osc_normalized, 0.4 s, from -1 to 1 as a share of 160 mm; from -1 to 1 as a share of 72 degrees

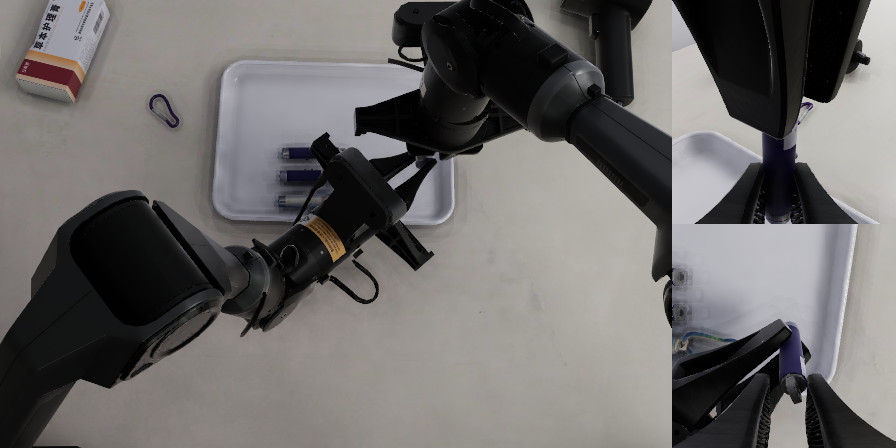R 332 -92 115, 8 5 -100, 5 -100 -5, 17. L 336 -84 61, 67 -72 -19, -74 -66 -14, 11. Camera -6 11 856, 33 -1 -94, 1 -100 1

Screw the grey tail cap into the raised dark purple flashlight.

[0.214, -0.192, -0.093, -0.047, 0.002, 0.360, 0.67, 0.005, 0.007, 0.006, 0.012, 0.002, -0.001, 1.00]
